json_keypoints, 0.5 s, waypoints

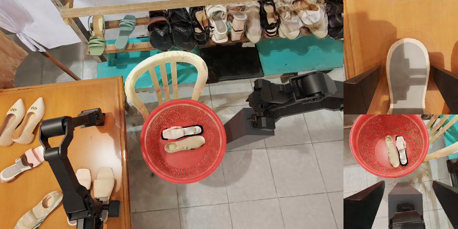R -3 -276 203, 1 42 -91, 100 -3 0, 71. L -413 326 26, -32 0 -95, -4 100 2, 74. Camera -229 16 921, 27 2 -96, 1 -100 -1
{"right": {"points": [-4.3, -326.2, 311.9, -48.1, -275.1, 202.7, 42.5, -277.7, 202.7]}, "left": {"points": [-374.7, 325.3, 140.1, -415.0, 372.5, 27.2, -411.5, 278.8, 25.7]}}

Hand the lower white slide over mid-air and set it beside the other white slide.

{"right": {"points": [-3.4, -322.8, 311.2, -47.1, -273.3, 201.2, 43.8, -276.0, 201.4]}, "left": {"points": [-370.6, 325.2, 156.8, -410.9, 378.3, 43.9, -407.2, 273.1, 42.2]}}
